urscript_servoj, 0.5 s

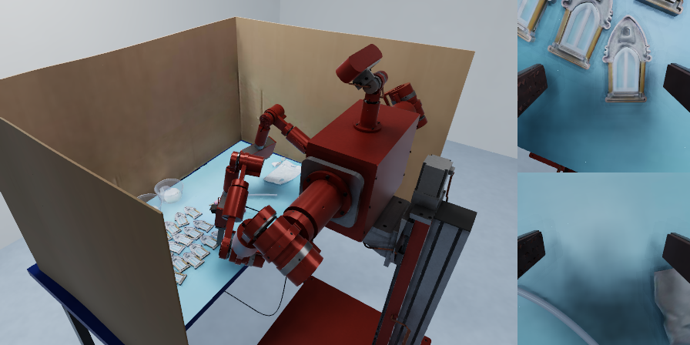R joints 144 -109 -85 -65 -21 102 11, 519 -198 46, 30 -5 -95, -14 -99 0, 94. L joints -119 -110 148 -89 -5 122 -89, 391 127 40, 14 10 -99, 46 -89 -2, 94. Camera -256 804 924, 49 -67 -56, -81 -59 0
servoj([2.5072, -1.8981, -1.4914, -1.1370, -0.3605, 1.7755, 0.1976]) # right
rq_move(0) # right
servoj([-2.0710, -1.9216, 2.5805, -1.5605, -0.0928, 2.1262, -1.5518]) # left
rq_move(0) # left

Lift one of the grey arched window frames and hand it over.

servoj([-2.0655, -1.9358, 2.6207, -1.5553, -0.0805, 2.1112, -1.5968]) # left
